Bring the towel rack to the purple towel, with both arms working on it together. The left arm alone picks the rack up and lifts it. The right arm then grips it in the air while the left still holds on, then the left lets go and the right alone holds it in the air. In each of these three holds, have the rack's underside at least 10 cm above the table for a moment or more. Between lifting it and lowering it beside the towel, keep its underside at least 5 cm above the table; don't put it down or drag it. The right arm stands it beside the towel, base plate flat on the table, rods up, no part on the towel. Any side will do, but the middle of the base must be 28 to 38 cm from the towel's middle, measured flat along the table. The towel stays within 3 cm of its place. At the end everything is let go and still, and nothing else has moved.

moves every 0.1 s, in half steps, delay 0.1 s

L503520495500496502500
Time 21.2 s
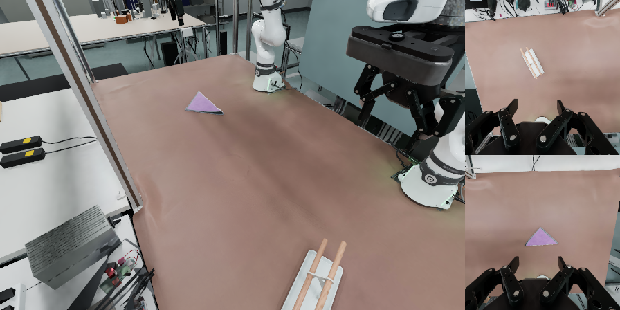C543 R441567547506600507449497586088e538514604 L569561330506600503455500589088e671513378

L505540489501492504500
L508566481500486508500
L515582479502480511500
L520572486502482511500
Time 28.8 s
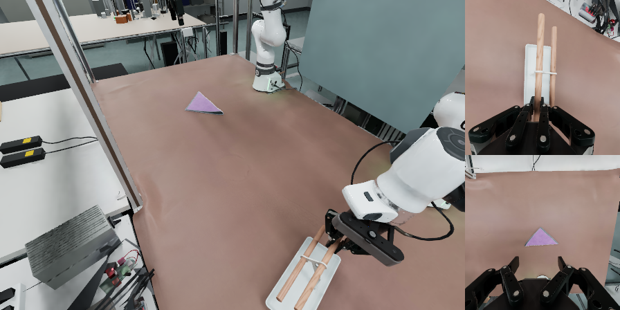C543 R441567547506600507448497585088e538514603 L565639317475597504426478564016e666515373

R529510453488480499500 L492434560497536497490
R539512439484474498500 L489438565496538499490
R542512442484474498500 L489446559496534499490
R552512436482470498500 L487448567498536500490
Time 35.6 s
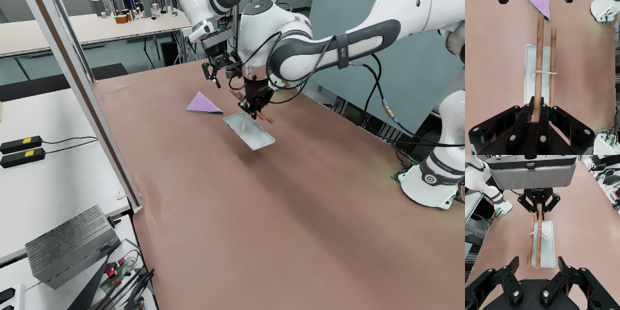C543 R502599457541584464416520450088e534521584 L525612424510597523584479550016e636530385

hold
hold
hold
hold
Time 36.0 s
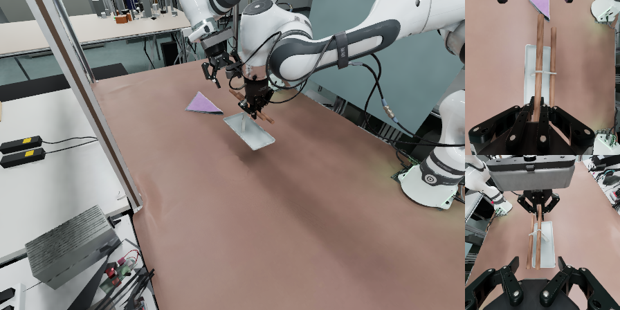C543 R502599457541583464416520450088e533521584 L525612424510597522584479551016e636531385

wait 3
R511516496498502500500
R521534490
R525548487498504502500
R529554490
R526548496
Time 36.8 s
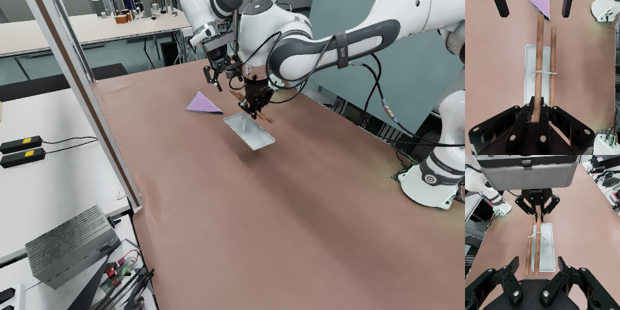C543 R504602454542582462415520450088e533522583 L525612424510597522584479551016e636531385

R523538499
R518528502
R514522503
R514522503
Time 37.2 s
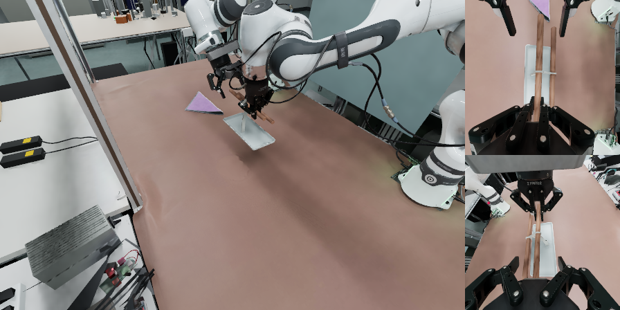C543 R507607452541582461415519451088e533523581 L525612424510597522584479551016e636531385

R514522501
R514522501
R512522501
R509516504
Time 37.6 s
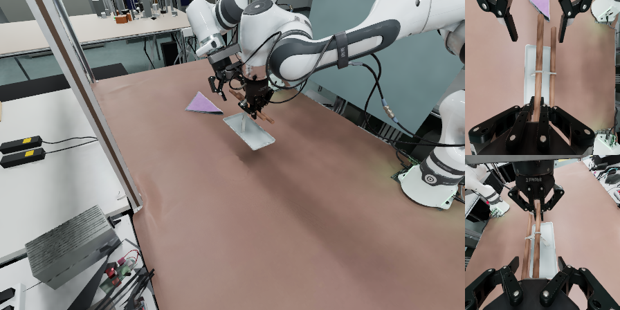C543 R508610451541582461415519451088e533523580 L525612424510597522584479551016e636531385

R509512506
R506508508500502502460
R506506508500502502460
R506506510500500502460
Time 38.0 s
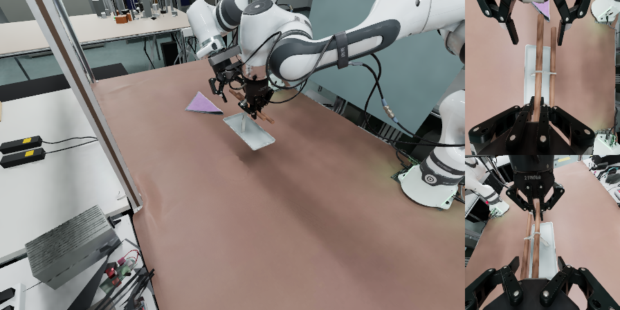C543 R508611451541582461415519451079e532523580 L525612424510597522584479551016e636531385

R508506512500500502460
R508506512500500502460
R508506512502500502460
R506506512502500502464
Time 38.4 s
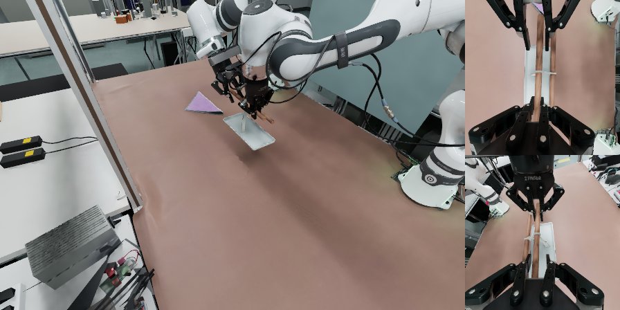C543 R508611450541582461415519451029e532523580 L525612424510597522584479551016e636531385

R506506512502500502479
R504504511501500504485
R504504511502500502485
R504504511502500502485
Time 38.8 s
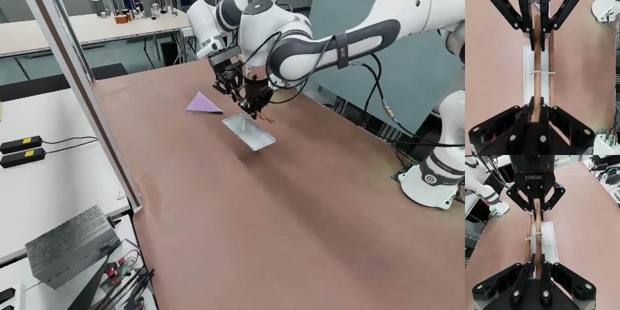C543 R509611450542582461415519451016e532523580 L525612424510597522584479551016e636531385

R504504511
R504504511
R504504511
R504504511
R504504511
R504504511
R504504511
R502502511 L498496502
R502500509 L496496499
R500500508 L496496499
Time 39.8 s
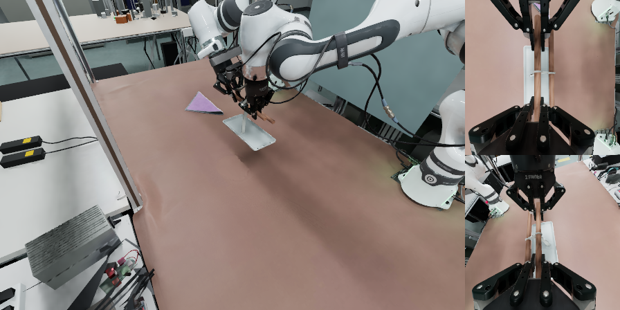C543 R509611451541582461415519451015e533523580 L526612424511597522584479551016e636530385

R501502506 L497496497
R501502506 L497496497
R501502506 L497496497
R501502506 L497496497
R501500506 L497496497
R501500506 L497496497
R501500506 L497496497
R501500506 L497496497
R501502506 L497496497
R501502506 L497498497
R501502506 L497498497
R501502506
R501504506
R501504506 L498498498500500500540
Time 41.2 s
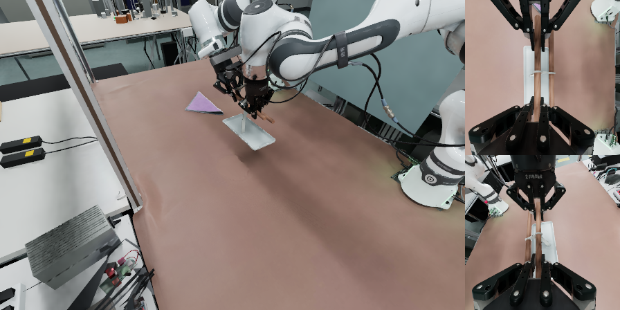C543 R509611451540583461415518451015e533523581 L525612424510597522584479550016e636530385

R501504506 L498498498500500500540
R501504506 L498496498500500500540
R500496500 L502502498500500500540
R498484491 L509490496498500498540
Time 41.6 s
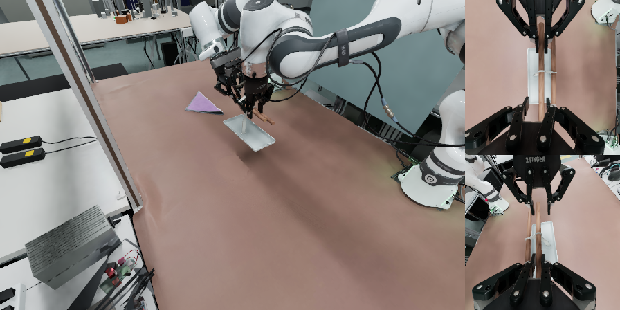C543 R509614453541583462415519451015e533523581 L524610424509597523584481551048e636530385

R496480489 L510474492499502496534
R496480489 L516450485499502496521
R496482489 L523432481499502494508
R496484489 L525440481499502494500
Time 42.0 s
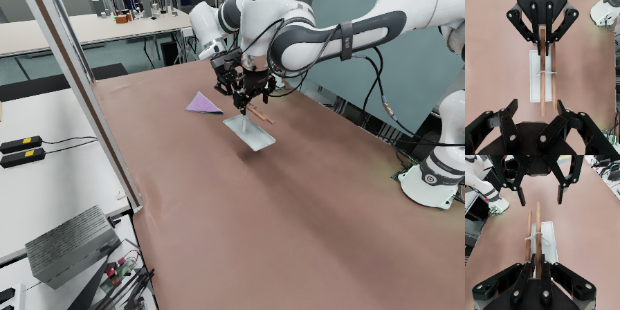C543 R509614453541583462415519451016e533523581 L523604423507597522584482551088e637530385

R487484501 L533438483499502494500
R477486511 L538438486500502492500
R471488520 L542440487502502492500
R459492536 L546436488502502492500
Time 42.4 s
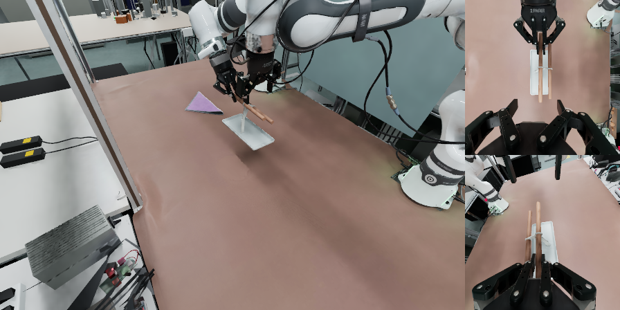C543 R508613454540583462415518451016e534522581 L525591419507598521584483551088e640528385

R452494548 L552434487504502493500
R450496556 L554438488504502493500
R446498564498502498490 L544462496504502493500
R444500567 L533488501504502493500
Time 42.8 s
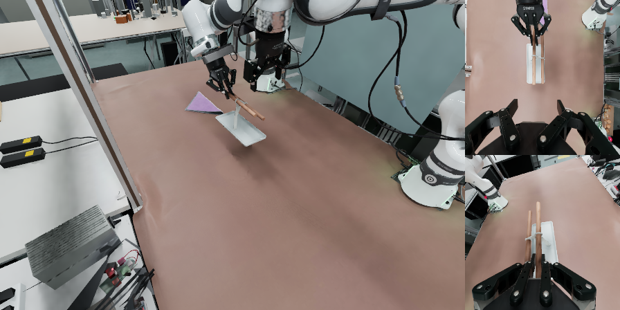C543 R500613460539584462415518451016e533521584 L530579416507598521584483551088e644525385

R448500564 L523510507504502493500
R448502564 L516522510504502491500
R448506564 L516524510504502491500
R451506561497502495490 L516524510504502491500
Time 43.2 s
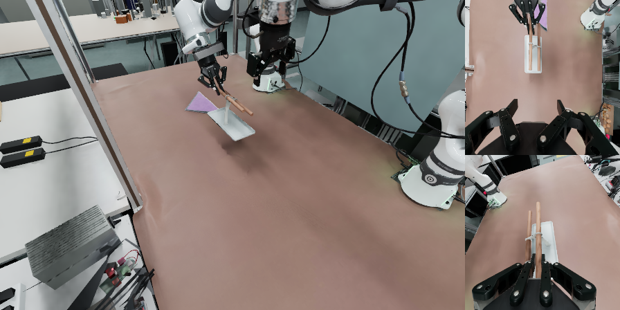C543 R490614471539584462414518451016e532520587 L531576415506598521584484551088e646524385

R452516559499502496490 L516524510504502491500
R452524559 L516524510504502491500
R455526553 L514524511504502491500
R461544546 L514524511504502491500
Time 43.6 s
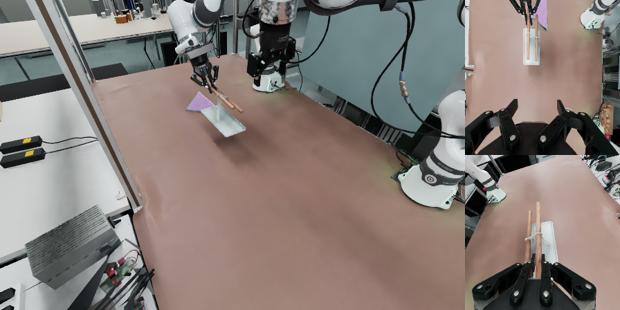C543 R481617480539584463414518452016e531520589 L532576415506598521584484551088e646524385

R467560538497502495490 L514524511504502491500
R473566527497502495490 L514524511504502493500
R479582510497502495490 L514524511504502493500
R482594496497502497490 L510522509504502493500
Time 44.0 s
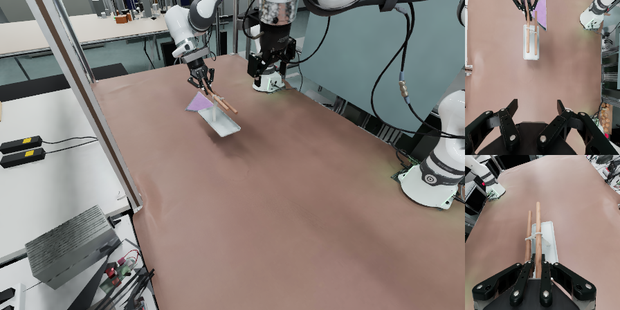C543 R477625489539584463414519452016e529521590 L532576415507598521584483551088e646524385

R487596487497502497490 L508518508503502495500
R491594484495504497490 L508516508503502495500
R494588482495504497490 L508516508503502495500
R494574480495502497490 L508516508503500495500
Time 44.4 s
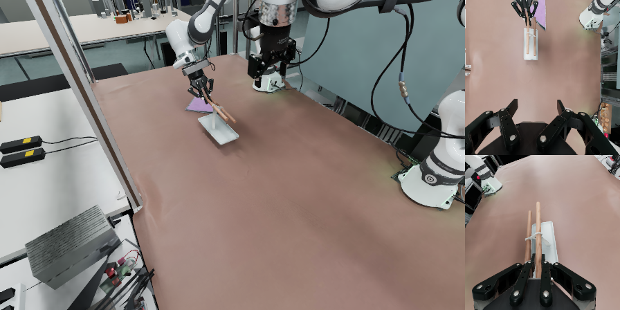C543 R475638490539584463414519452016e524523588 L532577415508597521584482551088e645524385

R497560479 L509516506
R497546477 L509516506
R498536475 L509516506
R500530475 L509516506
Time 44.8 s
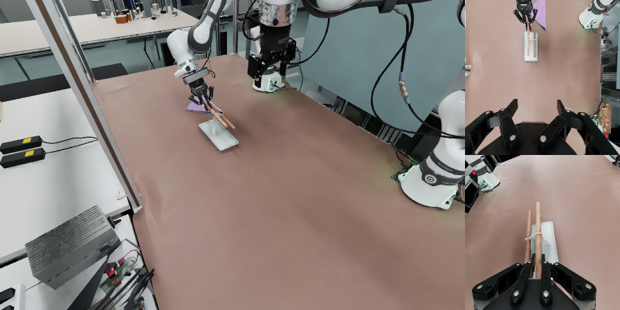C543 R475647491540584464414520452016e521526585 L532577415508597521584482551088e645524385

R500526475 L509516506
R499520477 L507514506
R499514477 L503510503
R499510477 L502504502
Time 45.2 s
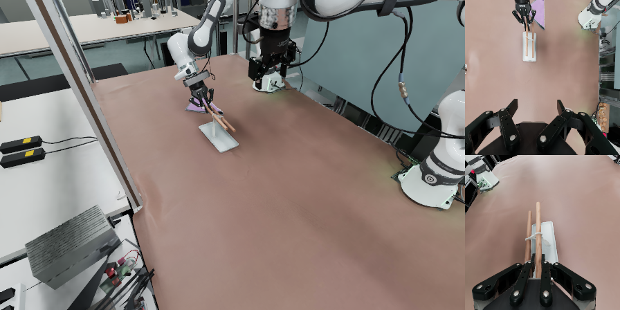C543 R475649491540584464414520452016e520527584 L533578416509597522584480551088e645524385

R499510477
R498510481496502499540
R497508487498502498540
R494506492498500498540
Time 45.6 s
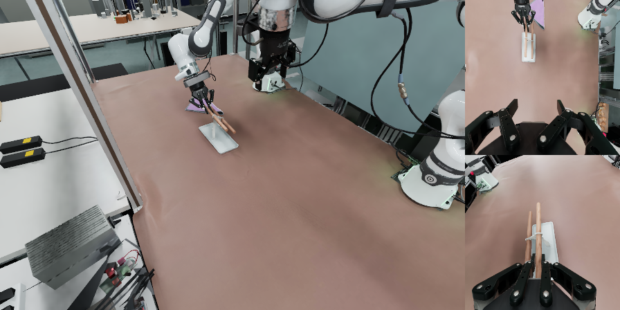C543 R476650489540584462414519453021e520527584 L533579416510597522584480551088e645524385

R490504498498500498540
R483486504500500498540
R478470514500500498538
R473444520500500498525
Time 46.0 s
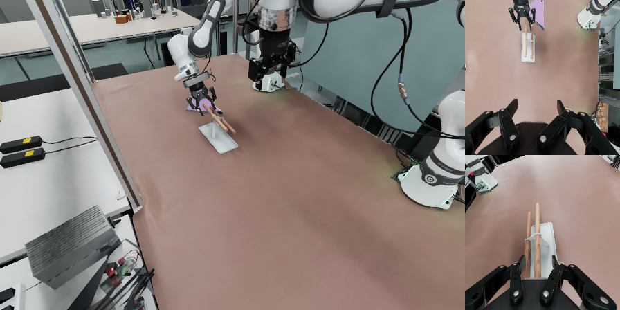C543 R475649488539583461414519453069e519527584 L533579416510597522584480551088e645524385

R472422531500500498513
R480428532
R486418536
R490418535506498499500
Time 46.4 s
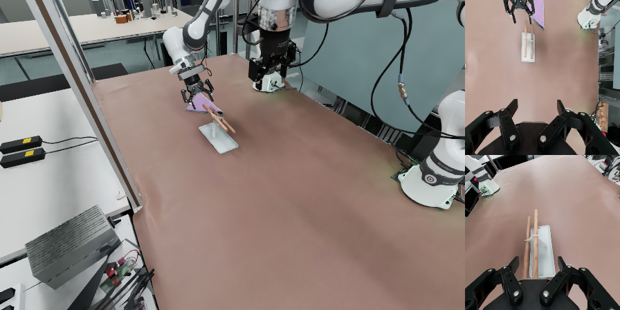C543 R470641489540582459414518453088e520526586 L533579416510597522584480551088e645524385

R492420535508498500500
R492440533510500500500
R494450534512500501500
R496460534512500501500
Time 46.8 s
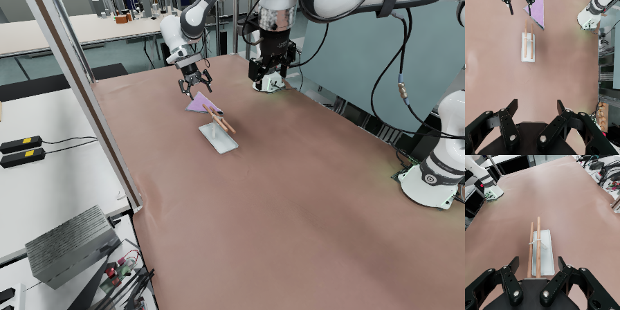C543 R469630490540581457414517452088e523523590 L533579416510597522584480551088e645524385

R497462532512500501500
R495466532512500501500
R495470532512500501500
R497472532513500499500
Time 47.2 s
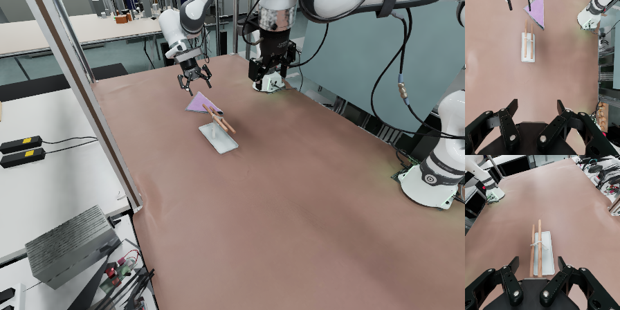C543 R469625490540581457414517452088e525522591 L533579416510597522584480551088e645524385

R497476532513500499500
R496476534514500501500
R494476534514500501500
R497480532514500501500
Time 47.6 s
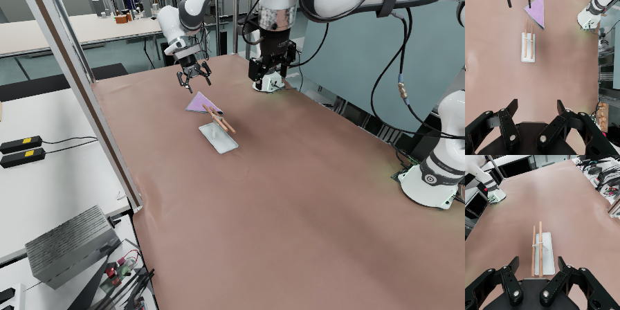C543 R469622490540581457414517452088e525521591 L533579416510597523584480551088e645524385

R497486532512500501500
R497492532512500501500
R497496532512500501500
R497496532512500501500
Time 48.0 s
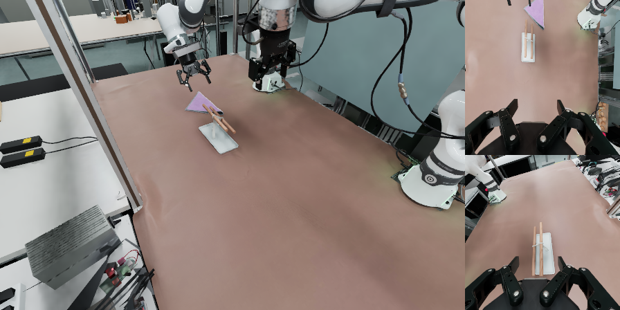C543 R469620490540581457414517452088e526521592 L533579416510597523584480551088e645524385

R497496532512500501500
R496496526510500500500
R498494516506500501500
R500498508
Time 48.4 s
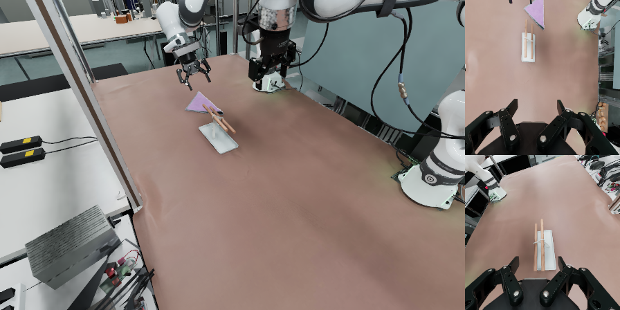C543 R468620493540582460414519452088e526521592 L533579416510597523584480551088e645524385

R501500504
R502502502
R502504502
R502502502
R502502502
R502502502
R502502502
R502502502
hold
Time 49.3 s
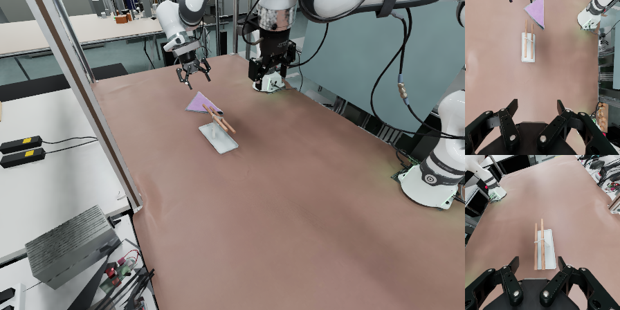C543 R468619494540583461414519452088e527521593 L533579416510597523584480551088e645524385

hold
hold
hold
hold
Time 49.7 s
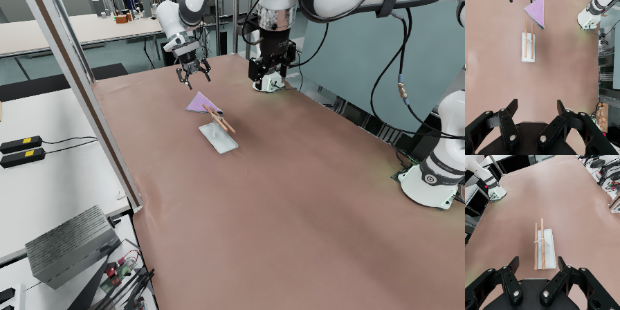C543 R468619494540583461414519452088e527521593 L533579416510597523584480551088e645524385

hold
hold
hold
hold
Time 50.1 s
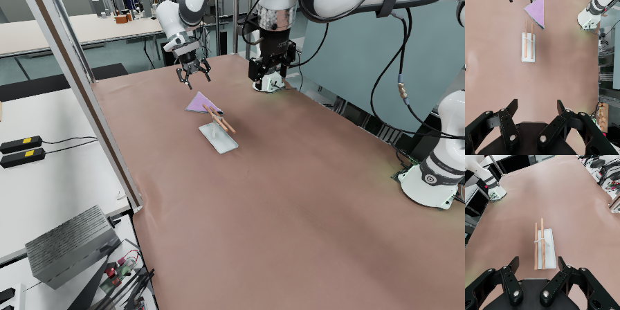C543 R468619494540583461414519452088e527521593 L533579416510597523584480551088e645524385

hold
hold
hold
hold
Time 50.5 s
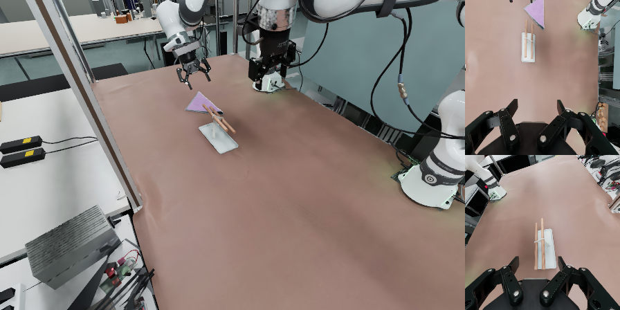C543 R468619494540583461414519452088e527521593 L533579416510597523584480551088e645524385

hold
hold
hold
hold
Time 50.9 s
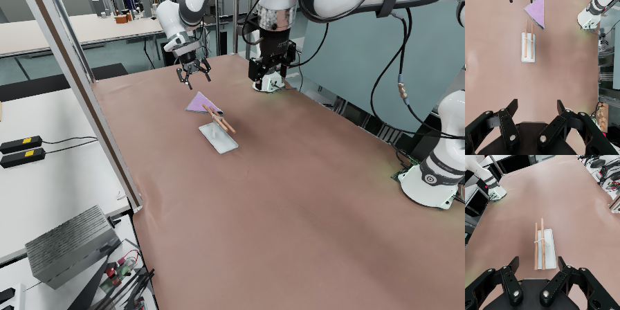C543 R468619494540583461414519452088e527521593 L533579416510597523584480551088e645524385

done
